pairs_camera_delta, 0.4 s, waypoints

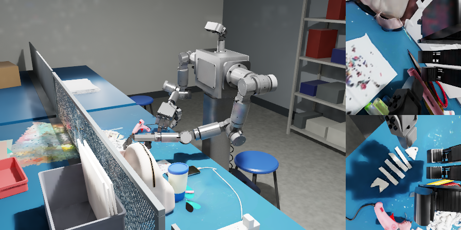R -34 88 2037, 3 87 49, 75 -34 57, 32, tips -60 -70 134, -66 -108 131, -42 -127 131, -5 -90 65. L -200 218 1706, -12 97 19, -87 -2 -49, 7, tips -57 99 109, -57 114 113, -29 128 117, -11 105 33. Camera 855, 0 -94 -34

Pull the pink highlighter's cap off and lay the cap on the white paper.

R: position x=-53 y=-12 z=-13 rotation rx=-6.6 ry=+16.8 rz=-6.3 grip=+3 thumb thumb_x=+0 thumb_y=+0 thumb_z=+0 index index_x=+0 index_y=+1 index_z=+0 middle middle_x=+0 middle_y=+1 middle_z=+0 ring ring_x=+0 ring_y=+0 ring_z=-1 | L: position x=+0 y=+0 z=+0 thumb thumb_x=+0 thumb_y=+0 thumb_z=+0 index index_x=+0 index_y=+0 index_z=+0 middle middle_x=+0 middle_y=+0 middle_z=+0 ring ring_x=+0 ring_y=+0 ring_z=+0
